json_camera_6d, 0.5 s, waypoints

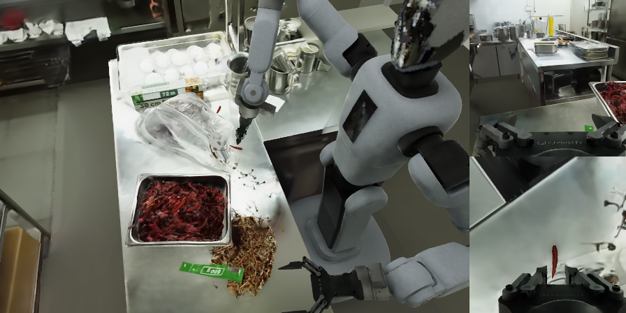R 18 -65 1321, -17 54 83, -32 77 -56, 24. L 110 329 801, -96 16 22, 0 -80 60, 102. Camera 1091, 1 -59 -81
{"right": {"position": [0.018, -0.065, 1.321], "rotation": [0.933, 0.357, -0.040, -0.317, 0.766, -0.560], "gripper": 0.024}, "left": {"position": [0.110, 0.329, 0.801], "rotation": [-0.275, -0.574, -0.771, 0.002, -0.802, 0.597], "gripper": 0.102}}

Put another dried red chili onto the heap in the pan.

{"right": {"position": [0.014, -0.037, 1.360], "rotation": [0.934, 0.356, -0.029, -0.310, 0.766, -0.564], "gripper": 0.024}, "left": {"position": [0.110, 0.329, 0.801], "rotation": [-0.275, -0.574, -0.771, 0.002, -0.802, 0.597], "gripper": 0.102}}
